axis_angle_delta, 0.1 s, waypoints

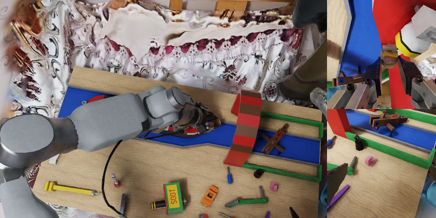R 301 -326 233, 79 23 -57, 27 -96 -1, 100. L 550 -94 187, 20 -60 -78, 95 32 0, 22. Camera 106 59 1290, 40 1 -92, 3 -100 0

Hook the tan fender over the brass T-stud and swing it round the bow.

left position: -0.4 0.0 0.0; rotation: 0.04 0.01 -1.00 11.1; gripper: 0.0
